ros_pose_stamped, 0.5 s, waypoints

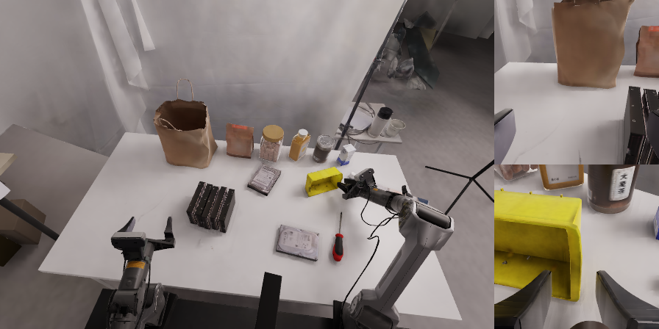R 496 -356 55, 68 55 -50, 60 -80 -7, 36. L 184 325 205, 98 11 -15, 11 -99 -5, 100. Camera -117 25 871, 64 3 -77, 8 -100 2
right_pose: {position: {x: 0.4961, y: -0.3560, z: 0.0547}, orientation: {x: -0.826, y: -0.255, z: -0.466, w: 0.186}}
right_gripper: {position: 0.0355}
left_pose: {position: {x: 0.1841, y: 0.3250, z: 0.2050}, orientation: {x: -0.757, y: -0.023, z: -0.650, w: 0.055}}
left_gripper: {position: 0.0998}

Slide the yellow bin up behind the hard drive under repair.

right_pose: {position: {x: 0.5153, y: -0.3445, z: 0.0427}, orientation: {x: -0.828, y: -0.253, z: -0.467, w: 0.180}}
right_gripper: {position: 0.0282}
